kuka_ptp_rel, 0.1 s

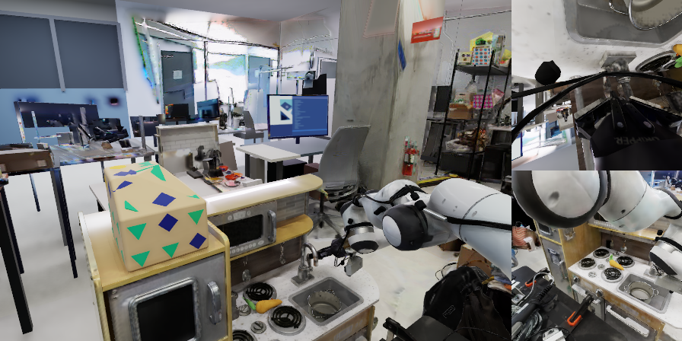R joints -19 81 -9 -54 98 135 -109, 809 -241 171, 74 38 -55, -32 92 21, 0. Camera -21 553 864, 82 -51 -27, -53 -85 0

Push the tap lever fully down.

PTP_REL {A1 0.67, A2 1.22, A3 -0.79, A4 1.91, A5 -0.76, A6 1.18, A7 3.66}
GRIP(0.0)
